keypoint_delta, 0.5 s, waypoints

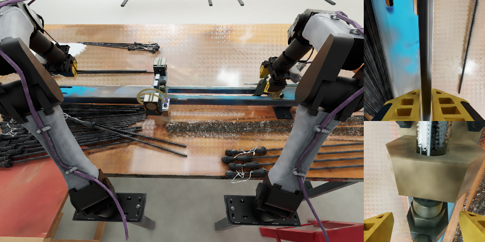R 329 419 506, -18 97 17, 2 17 -98, 63. L -427 374 529, 2 93 36, 2 -36 93, 7. Camera 551, -1 80 61, 100 1 0

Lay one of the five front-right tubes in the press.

R500500499500500497500500506 L505527516494510474494502486
